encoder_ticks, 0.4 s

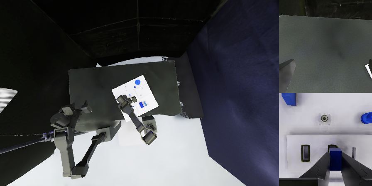R joints 33 101 65 -39 4 16, 312 -66 46, 25 7 -97, 27 -96 0, 9. L joints 0 70 74 -44 -1 0, 354 251 290, 78 1 -63, 1 -100 -1, 86. Camera 295 -185 918, 9 -2 -100, -17 -98 0
2420,3198,2784,1601,2096,2235,9,2045,2844,2894,1552,2035,2044,86

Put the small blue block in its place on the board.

2418,3205,2775,1617,2093,2233,0,2045,2844,2894,1552,2035,2044,86
